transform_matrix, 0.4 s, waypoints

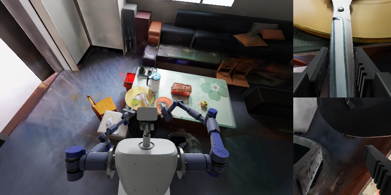R 517 -196 141, -15 34 -93, 91 41 0, 42. L 691 177 17, 68 -21 -70, -31 -95 -1, 22. Camera -116 18 1504, 56 -2 -83, 0 -100 3
right matrix: -0.380 0.912 -0.153 0.517 0.848 0.410 0.337 -0.196 0.370 -0.001 -0.929 0.141; gripper: 0.042
left matrix: 0.669 -0.306 0.678 0.691 -0.220 -0.952 -0.212 0.177 0.710 -0.007 -0.704 0.017; gripper: 0.022

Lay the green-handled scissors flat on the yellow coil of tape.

right matrix: -0.380 0.912 -0.152 0.517 0.848 0.410 0.337 -0.196 0.369 -0.001 -0.929 0.141; gripper: 0.041
left matrix: 0.669 -0.305 0.678 0.691 -0.219 -0.952 -0.212 0.177 0.710 -0.006 -0.704 0.018; gripper: 0.048
